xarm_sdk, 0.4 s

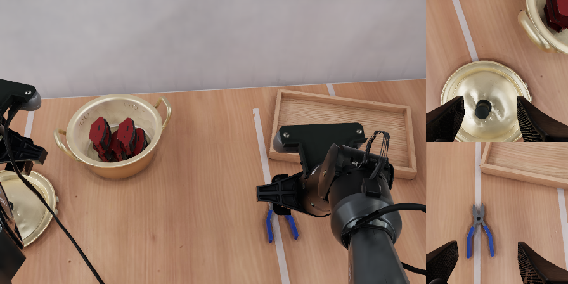R 227 -178 103, 44 2 -90, -1 -100 -3, 66. L 309 274 107, 23 -1 -97, -26 -96 -5, 55. Camera -133 -22 713, 61 -3 -79, -5 -100 0
right.set_servo_cartesian([226.9, -177.5, 102.8, -178.4, -26.1, -1.3])
right.set_gripper_position(559)
left.set_servo_cartesian([308.9, 273.7, 107.1, -177.3, -12.8, -15.8])
left.set_gripper_position(473)

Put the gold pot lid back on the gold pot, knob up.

right.set_servo_cartesian([227.0, -177.5, 102.8, -178.3, -26.1, -1.4])
right.set_gripper_position(560)
left.set_servo_cartesian([293.3, 295.3, 79.8, -179.3, -14.6, -1.9])
left.set_gripper_position(391)
